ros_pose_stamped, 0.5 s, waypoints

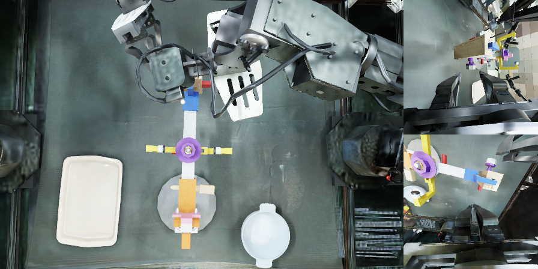R 115 -69 254, -2 1 -100, 98 21 -1, 0. L 174 57 180, -67 -46 -58, -68 7 73, 46. Camera -3 -2 699, 7 -5 -100, 0 -100 5
right_pose: {position: {x: 0.1151, y: -0.0693, z: 0.2544}, orientation: {x: -0.629, y: -0.778, z: 0.002, w: 0.009}}
right_gripper: {position: 0.0000}
left_pose: {position: {x: 0.1736, y: 0.0572, z: 0.1804}, orientation: {x: 0.672, y: -0.583, z: -0.114, w: 0.443}}
left_gripper: {position: 0.0458}

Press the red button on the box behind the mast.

right_pose: {position: {x: -0.0020, y: -0.0836, z: 0.3124}, orientation: {x: -0.370, y: -0.927, z: -0.038, w: -0.057}}
left_pose: {position: {x: 0.1693, y: 0.0804, z: 0.1829}, orientation: {x: 0.633, y: -0.580, z: 0.121, w: 0.498}}
left_gripper: {position: 0.0557}
